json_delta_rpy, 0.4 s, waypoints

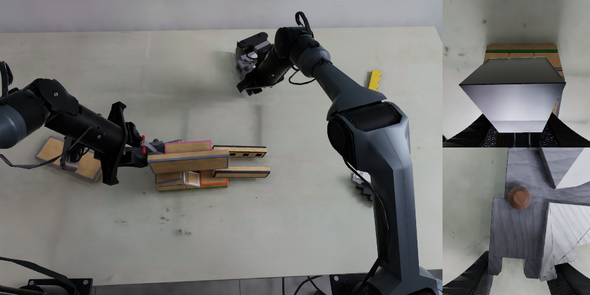R 523 -122 23, 21 20 -96, 53 -85 -7, 42. L 279 146 120, 1 -50 -87, 100 3 0, 33. Camera 4 0 717, 44 -3 -90, -2 -100 2

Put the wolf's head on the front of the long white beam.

{"right": {"position": {"x": -1.4, "y": 1.1, "z": 29.3}, "rotation": {"roll": 0.3, "pitch": 0.2, "yaw": 0.6}, "grip": 0.00}, "left": {"position": {"x": 1.4, "y": 20.6, "z": 32.6}, "rotation": {"roll": -0.6, "pitch": 0.0, "yaw": 0.3}}}
